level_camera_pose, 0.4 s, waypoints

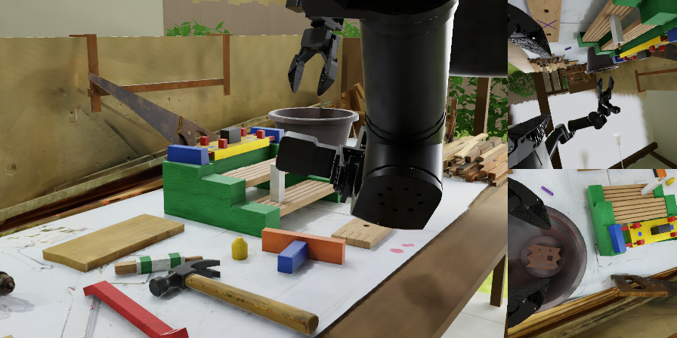R 131 153 1431, -26 94 -22, -65 0 76, 81. L 179 158 889, 11 -8 99, 19 -98 -10, 92. Camera 351, 0 23 97, 100 0 0
R533538608474594478435500576081 L545540472511492599519402490092

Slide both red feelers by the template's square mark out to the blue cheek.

R510535576478591465423505563082 L545541472511491599518402489092
